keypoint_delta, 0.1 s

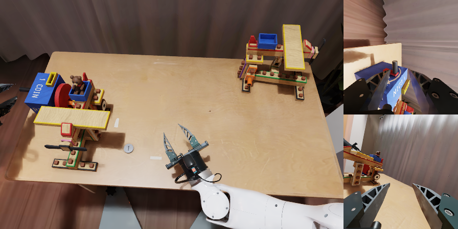R 3 687 303, -49 -12 86, 85 -26 45, 53. L -540 656 433, 20 48 86, 4 -88 48, 42. Camera 829, 0 88 47, 100 0 0

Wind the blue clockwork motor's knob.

R500500500496501498504499502 L494512498505508496504499498
